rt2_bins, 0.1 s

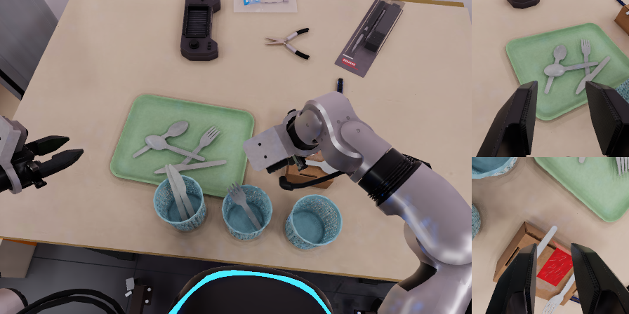R 329 -41 153, 9 21 -97, 83 53 19, 28. L 283 328 178, 71 -52 -48, -51 -85 15, 40. Camera 96 15 669, 38 5 -92, 12 -99 0

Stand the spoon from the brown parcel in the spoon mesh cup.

0 130 120 127 134 134 116 167 128 128 128 128 128 128 129
